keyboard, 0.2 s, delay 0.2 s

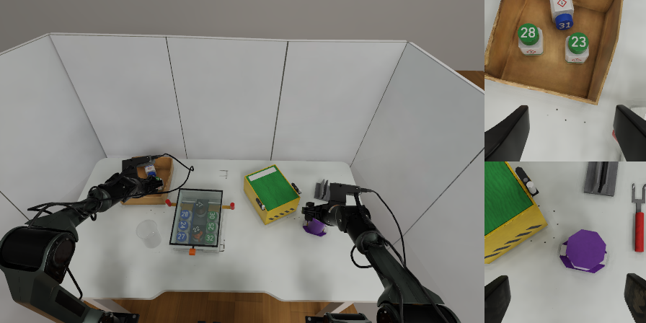R 271 726 412, 1 85 53, 99 6 -12, 90. L -335 753 519, -11 82 56, 97 -3 23, 67. Camera 923, 1 76 65, 100 -2 0

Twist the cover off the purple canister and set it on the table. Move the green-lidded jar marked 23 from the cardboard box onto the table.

R> d3 f7 w4 k3 e1 x6 L> f10 w15 k2 q2 x12
